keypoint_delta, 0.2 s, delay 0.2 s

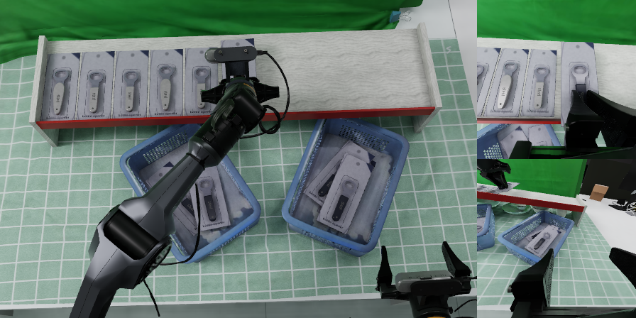R 317 884 151, 2 39 92, 99 -16 4, 100. L 3 868 477, 0 80 60, 100 -4 5, 20. Camera 1024, 0 94 35, 100 0 0

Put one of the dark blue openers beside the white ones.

R500500500500500500500499500 L500513515494507491505505493
